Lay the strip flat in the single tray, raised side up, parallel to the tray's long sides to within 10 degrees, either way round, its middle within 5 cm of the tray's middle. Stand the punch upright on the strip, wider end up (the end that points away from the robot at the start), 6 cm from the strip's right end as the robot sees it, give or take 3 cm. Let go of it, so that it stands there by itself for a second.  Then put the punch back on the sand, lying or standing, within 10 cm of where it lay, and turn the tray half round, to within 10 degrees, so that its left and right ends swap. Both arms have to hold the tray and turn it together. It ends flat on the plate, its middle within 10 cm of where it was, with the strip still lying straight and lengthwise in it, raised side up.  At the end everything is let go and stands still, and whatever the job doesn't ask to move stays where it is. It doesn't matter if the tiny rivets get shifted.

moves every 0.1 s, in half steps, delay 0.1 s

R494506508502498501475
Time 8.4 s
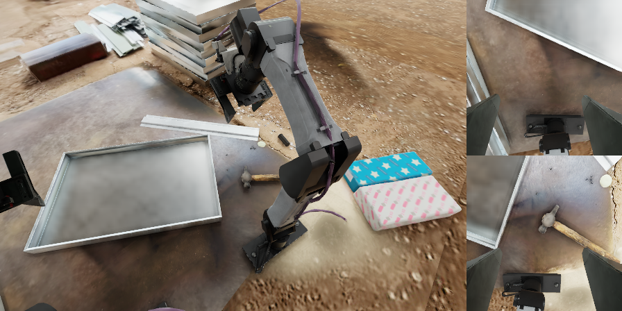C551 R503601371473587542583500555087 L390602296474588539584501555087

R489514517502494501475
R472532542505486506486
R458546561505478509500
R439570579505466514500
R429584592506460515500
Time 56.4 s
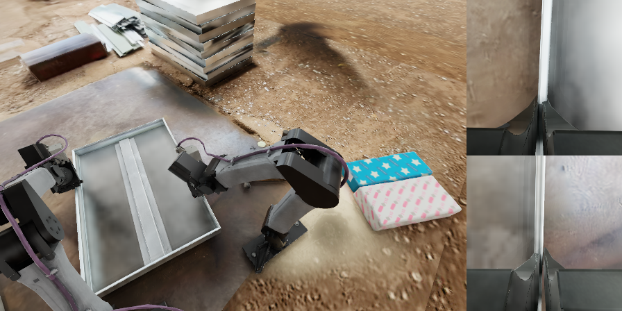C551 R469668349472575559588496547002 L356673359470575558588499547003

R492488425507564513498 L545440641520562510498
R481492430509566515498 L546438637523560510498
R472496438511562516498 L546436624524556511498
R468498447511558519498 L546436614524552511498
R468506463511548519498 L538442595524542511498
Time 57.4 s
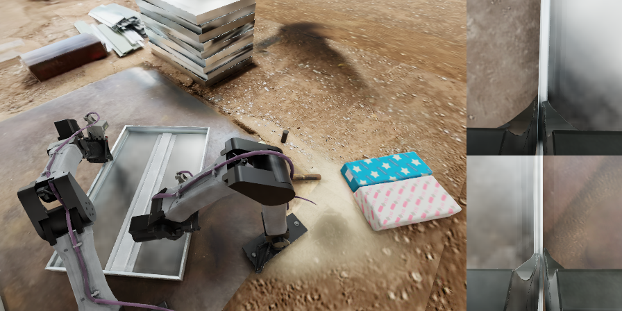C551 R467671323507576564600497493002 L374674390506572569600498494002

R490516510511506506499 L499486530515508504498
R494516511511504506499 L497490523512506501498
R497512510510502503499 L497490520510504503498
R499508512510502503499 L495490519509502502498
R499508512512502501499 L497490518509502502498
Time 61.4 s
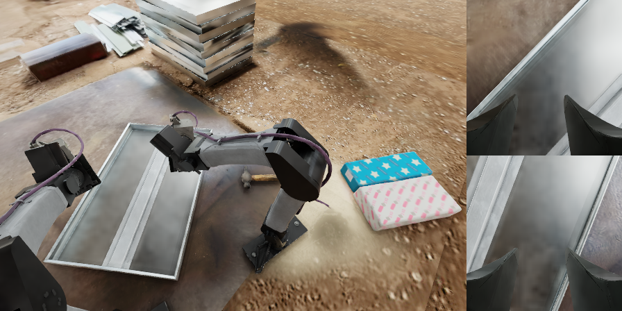C551 R456650370472565571595509530049 L383647338454564562577494563049

R441490644508380483500 L516528313495424494500
R434482647510378490500 L515530314495424494500
R429474647512376497500 L515532317494424495500
R433472632512380501500 L510558331485428493500
R434472621512386507500 L509586342477434490500
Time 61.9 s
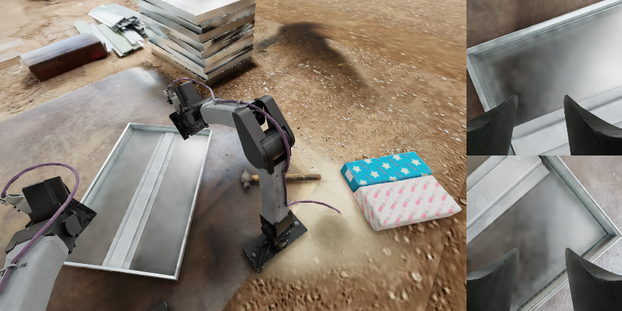C551 R453652406452572550569496572049 L388649306437569536542492590049

R438474599513398513500 L506608375478448493500
R442476584515408517500 L508612402484460498500
R458532548505422516500 L506598434489474501500
R469588524496432515500 L506592444487482500500
R476604502492446514500 L505574451486488499500
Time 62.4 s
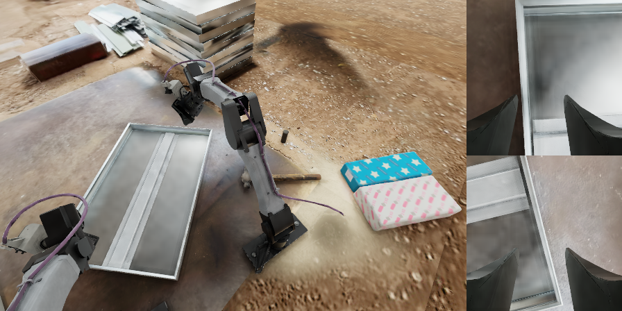C551 R449658426439576523532496595049 L389666291433572515516494599049

R476590499497456518500 L507560452484490498500
R473540499503466522500 L508540458486494499500
R470508502506472525500 L508530458486496499500
R478498496501478521500 L506524459486496499500
R483502489498480519500 L506524459486496499500
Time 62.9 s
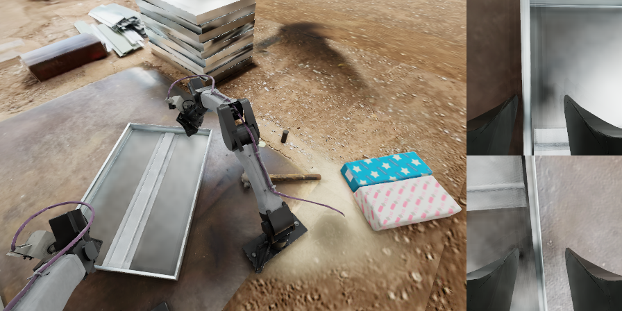C551 R448674428437577513518498598049 L389671290433573513512494599049

R484502488497482518500 L508524461486498499500
R484504488494482518500 L508522461486498499500
R484500488494482518500 L506516469489498501500
R484500488495482519500 L503508480492500501500
R485496491497484518500 L503504487
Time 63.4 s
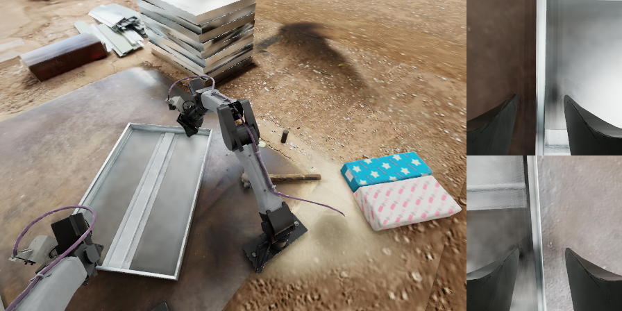C551 R448675428436576512516498599049 L389674286433574509510498599049

R483490489496486515500 L501500493
R481492488496490512500
R483492489497492510500
R488488493498496506500
R491490498
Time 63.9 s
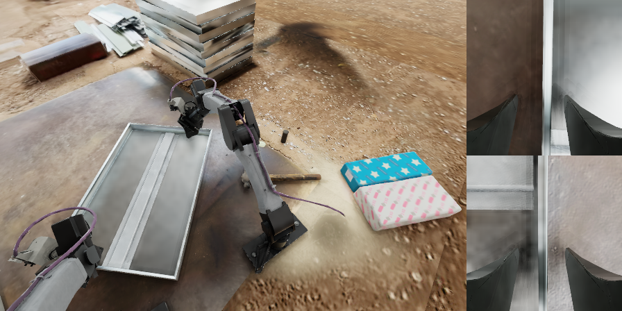C551 R447676426431572507511501599049 L389674285433574507511500599049

R494490501
R496492502
R499496502
hold
hold
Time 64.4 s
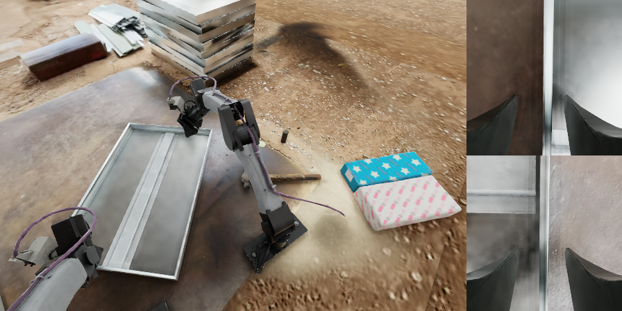C551 R446674426430571506510501600049 L389674285433574507511500599049

hold
hold
hold
hold
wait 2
R502500501500500500460 L502500501500500500460
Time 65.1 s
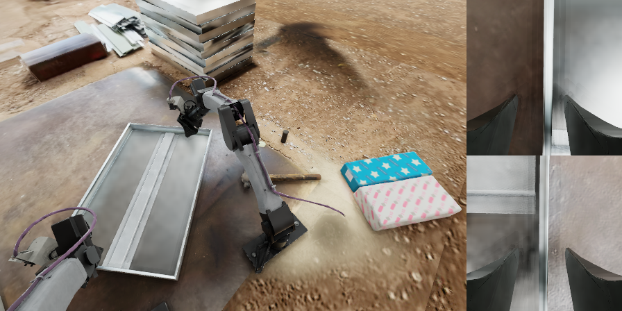C551 R446674426430571506510501600050 L389674285433574507511500599049

R502500501500500500460 L502500501500500500460
R500502500500500500468 L502500501502500501469
R500502497500500500490 L500500503502500501490
R501502496
R501502496
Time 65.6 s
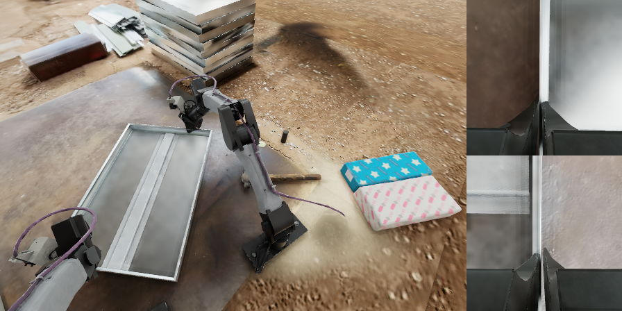C551 R447674427431572507510500599002 L390674285433574508511500599002

R501502496
R501490496 L500488500
R500478497 L499476502
R501464496 L496462502
R500450500 L487450510
R506446502503508502499 L463446525504508505498
R512442501505514504499 L446448534502514507498
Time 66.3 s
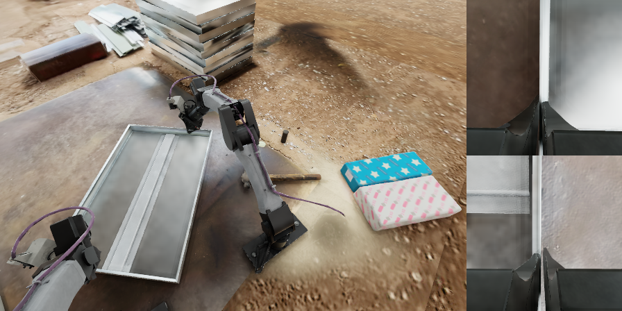C551 R447673426432573505510502600002 L391673283435576506511501599002

R528446486505524504499 L412452551504524508498
R546444480506532502499 L389458568504532508498
R563444465504542501499 L367460587505544509498
R570444456502548501499 L353456601507550511498
R571446441502550501499 L352454613508556509498
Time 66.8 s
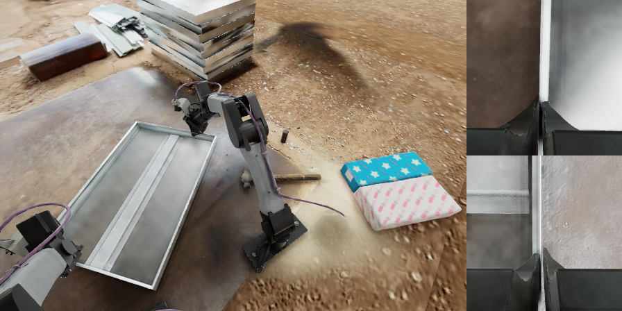C551 R454674421434573517527501596002 L375672290437577514526503597002

R567448433502552501499 L356450621511558511498
R563448425502552501499 L365448628513558513498
R561450421503552502499 L373448634515558514498
R555452413502552504499 L379444639516558515498
R547454407504552505499 L386440640517556513498
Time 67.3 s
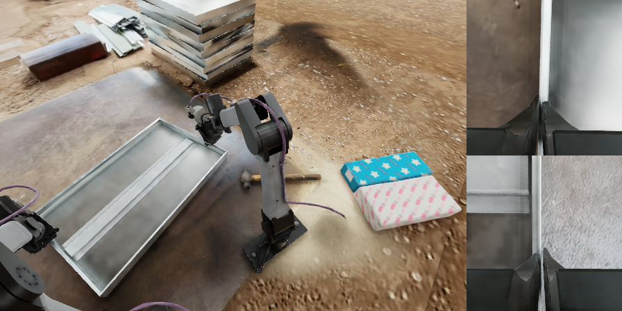C551 R470673406446576537557501582002 L352673308447578533556503583002

R537456400505552506499 L398438641519556515498
R533458396505552506499 L408438644520556513498
R528460392505552506499 L422436647522554514498
R525462393507552508499 L433436651523554513498
R523466389509552507499 L448436652524554511498
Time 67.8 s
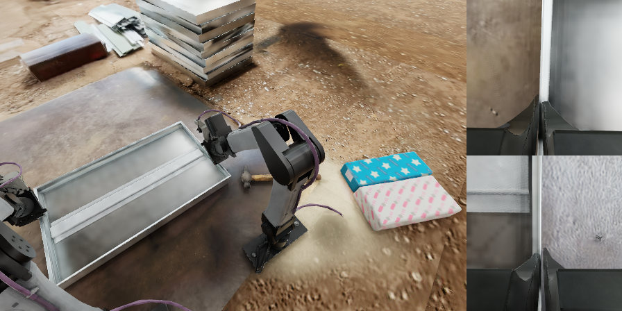C551 R480671382464578551581499559002 L336673329462578549580501560003

R524468387508554506499 L463436656524556511498
R521474395508550506499 L477436647524552511498
R516478408509548507498 L489438638524548511498
R511488430511542509498 L496444619524540511498
R509494446511536509498 L500450604524534508498
